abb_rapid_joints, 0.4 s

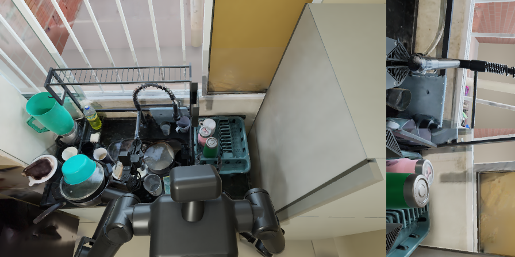R joints 14 -22 47 -115 -10 1 -62, 383 -104 172, 95 -21 -21, -22 -98 0, 92. L joints 31 33 3 -128 37 10 16, 451 292 217, 97 -5 -26, -3 -100 9, 7. Camera -107 0 1368, 48 -1 -88, -3 -100 0
T_ROB_R: MoveAbsJ [13.5,-22.5,46.7,-114.9,-10.5,1.0,-61.9], vmax, fine, tool0;
T_ROB_R: g_MoveTo 91.9;
T_ROB_L: MoveAbsJ [30.8,33.3,3.4,-128.2,36.9,10.1,15.7], vmax, fine, tool0;
T_ROB_L: g_MoveTo 6.7;

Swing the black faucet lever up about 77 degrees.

T_ROB_R: g_MoveTo 92.5;
T_ROB_L: MoveAbsJ [30.7,27.4,7.5,-126.3,55.2,9.5,6.9], vmax, fine, tool0;
T_ROB_L: g_MoveTo 0.0;
